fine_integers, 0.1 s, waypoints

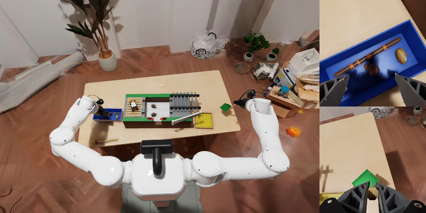R 468 -541 211, 64 5 -77, -12 -98 -16, 12. L 506 392 84, 29 -17 -94, -50 -86 0, 62. Camera -173 -20 1273, 52 0 -86, -4 -100 -2
46839,-54067,21095,-28369,2510,-10219,1193,50589,39226,8405,29067,-7874,5084,6165

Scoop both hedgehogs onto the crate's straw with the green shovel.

48981,-49303,25432,-28101,951,-10171,0,50483,38758,8984,29159,-7632,5097,6172
